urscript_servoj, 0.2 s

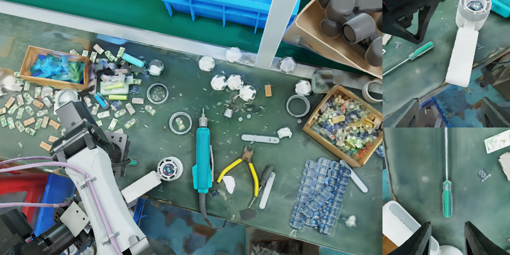R joints 44 133 113 -71 -1 -48, 320 173 68, -2 1 -100, 100 4 -2, 29. L joints 52 69 28 -45 49 83, 201 189 88, 63 -42 -65, -56 -83 0, 55. Camera 295 -79 850, 17 12 -98, 19 -98 -9
servoj([0.7698, 2.3151, 1.9732, -1.2405, -0.0131, -0.8390]) # right
rq_move(171) # right
servoj([0.8999, 1.1990, 0.4880, -0.7789, 0.8596, 1.4572]) # left
rq_move(99) # left

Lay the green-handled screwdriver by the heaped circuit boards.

servoj([0.6985, 2.1429, 1.9083, -1.3160, -0.0300, -0.8508]) # right
rq_move(169) # right
rq_move(95) # left
